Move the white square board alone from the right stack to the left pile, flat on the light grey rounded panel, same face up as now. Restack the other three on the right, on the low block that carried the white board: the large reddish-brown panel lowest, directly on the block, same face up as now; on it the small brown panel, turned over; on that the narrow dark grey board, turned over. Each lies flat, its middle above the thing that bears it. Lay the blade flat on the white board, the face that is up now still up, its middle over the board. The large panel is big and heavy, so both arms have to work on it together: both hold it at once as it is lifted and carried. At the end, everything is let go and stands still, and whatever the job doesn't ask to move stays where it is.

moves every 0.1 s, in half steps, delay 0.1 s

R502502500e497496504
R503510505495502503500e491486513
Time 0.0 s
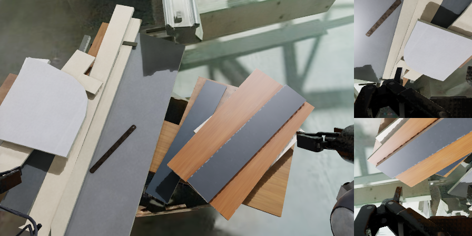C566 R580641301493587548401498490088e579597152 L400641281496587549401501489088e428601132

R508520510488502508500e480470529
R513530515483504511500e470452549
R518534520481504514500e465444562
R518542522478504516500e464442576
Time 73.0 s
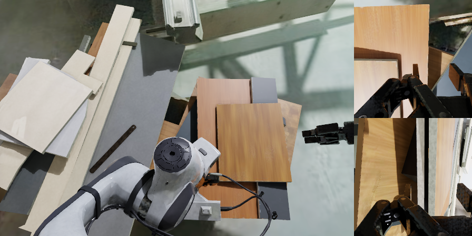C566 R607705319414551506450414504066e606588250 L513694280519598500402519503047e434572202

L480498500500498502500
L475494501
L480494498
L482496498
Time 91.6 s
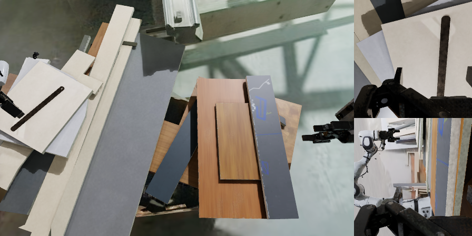C566 R608701322400505499505600499088e625612261 L369682339498600499424499565088e416582234

R500516500 L499494494
R500516500 L500492492
R500510500 L502492492
R500506500 L501496496
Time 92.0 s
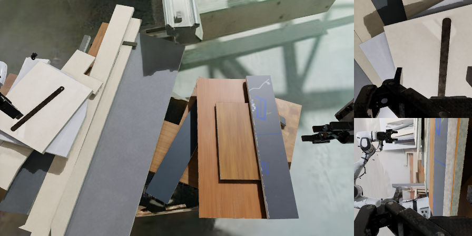C566 R608703322400507500507600499088e625612262 L369681337498600499424499565088e416581232

hold
hold
hold
hold
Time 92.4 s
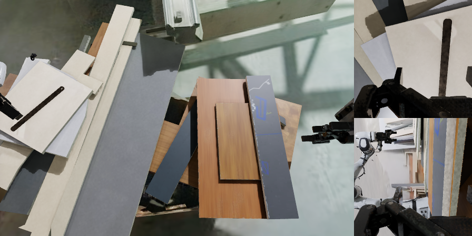C566 R608703322400507500507600499088e625612262 L369681337498600499424499565088e416581232

hold
hold
hold
hold
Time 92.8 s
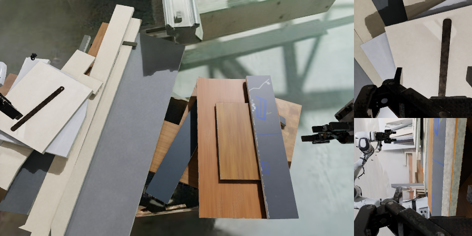C566 R608703322400507500507600499088e625612262 L369681337498600499424499565088e416581232

hold
hold
hold
hold
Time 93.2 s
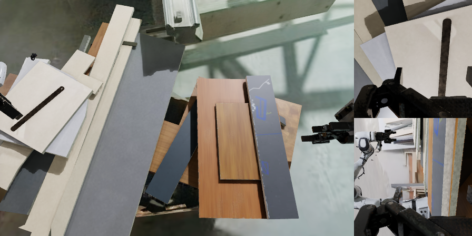C566 R608703322400507500507600499088e625612262 L369681337498600499424499565088e416581232

hold
hold
hold
hold
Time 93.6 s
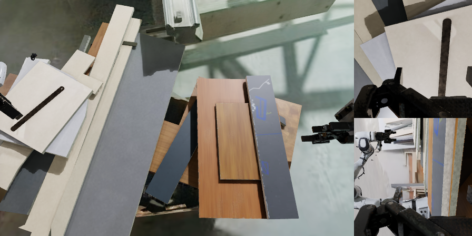C566 R608703322400507500507600499088e625612262 L369681337498600499424499565088e416581232

done
